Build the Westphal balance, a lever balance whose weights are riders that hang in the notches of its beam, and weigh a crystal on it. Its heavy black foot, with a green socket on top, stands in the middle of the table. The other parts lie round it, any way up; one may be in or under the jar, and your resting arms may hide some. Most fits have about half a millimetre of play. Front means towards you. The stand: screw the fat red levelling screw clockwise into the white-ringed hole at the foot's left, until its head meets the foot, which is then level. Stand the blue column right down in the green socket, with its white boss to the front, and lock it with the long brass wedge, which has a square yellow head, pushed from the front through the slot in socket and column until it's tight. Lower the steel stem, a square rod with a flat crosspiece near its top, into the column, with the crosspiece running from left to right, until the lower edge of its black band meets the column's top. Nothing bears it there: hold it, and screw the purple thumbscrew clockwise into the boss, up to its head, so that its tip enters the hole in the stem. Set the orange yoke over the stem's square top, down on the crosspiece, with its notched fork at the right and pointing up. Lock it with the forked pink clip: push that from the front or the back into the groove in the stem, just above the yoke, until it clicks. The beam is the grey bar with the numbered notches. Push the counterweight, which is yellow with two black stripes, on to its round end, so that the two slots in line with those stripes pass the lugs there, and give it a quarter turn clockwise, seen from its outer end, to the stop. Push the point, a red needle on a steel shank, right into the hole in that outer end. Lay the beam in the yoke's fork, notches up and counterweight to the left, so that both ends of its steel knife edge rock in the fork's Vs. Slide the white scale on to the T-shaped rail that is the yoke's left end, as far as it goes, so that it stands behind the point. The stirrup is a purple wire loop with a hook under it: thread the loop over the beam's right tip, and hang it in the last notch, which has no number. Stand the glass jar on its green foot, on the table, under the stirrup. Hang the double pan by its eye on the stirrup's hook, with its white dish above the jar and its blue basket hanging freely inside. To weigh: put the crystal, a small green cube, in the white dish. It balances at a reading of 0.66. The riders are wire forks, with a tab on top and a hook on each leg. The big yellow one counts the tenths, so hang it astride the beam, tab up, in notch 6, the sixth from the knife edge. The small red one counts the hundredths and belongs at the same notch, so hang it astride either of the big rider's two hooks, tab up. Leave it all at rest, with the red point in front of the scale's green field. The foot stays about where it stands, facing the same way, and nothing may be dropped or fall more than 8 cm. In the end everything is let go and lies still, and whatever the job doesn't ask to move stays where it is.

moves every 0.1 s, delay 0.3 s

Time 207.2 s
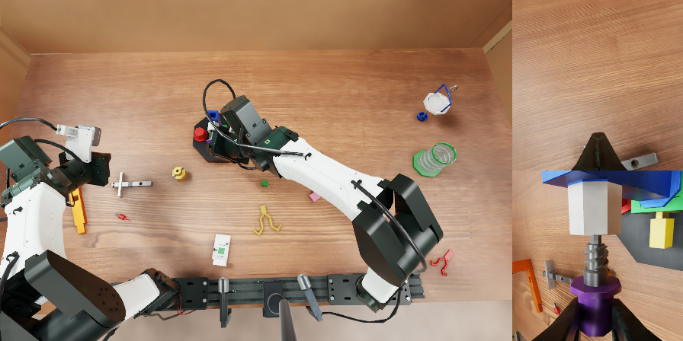C571 R472665320433570523572569498019 L408664315510576564599500484000

R499500507
R499500506
R499500506
R499500507
R499500506
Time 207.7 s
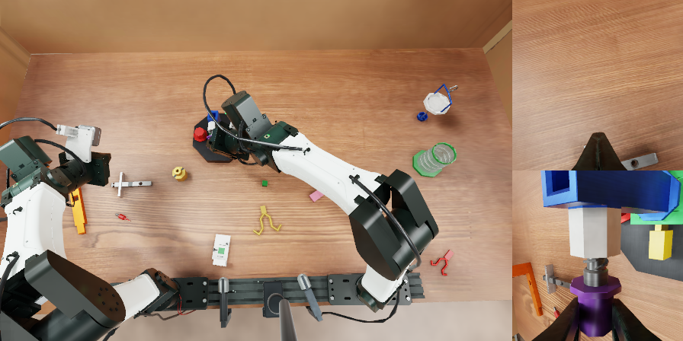C571 R472665323433570523572569498019 L408664315510576564599500484000

R500500503
hold
hold
hold
R499500501500499501517
